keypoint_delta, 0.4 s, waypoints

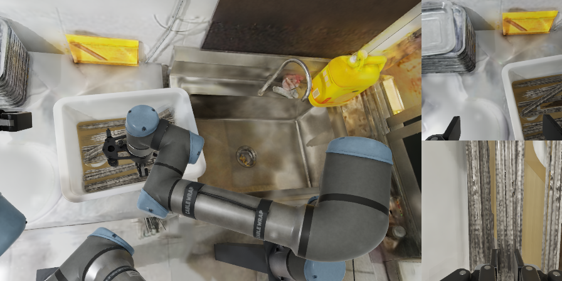R 19 909 223, 3 99 -11, -24 11 96, 20. L -252 539 204, -5 88 47, 100 1 9, 88. Camera 955, 26 91 33, 96 -28 0

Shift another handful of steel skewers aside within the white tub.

R501507500495502519504497481
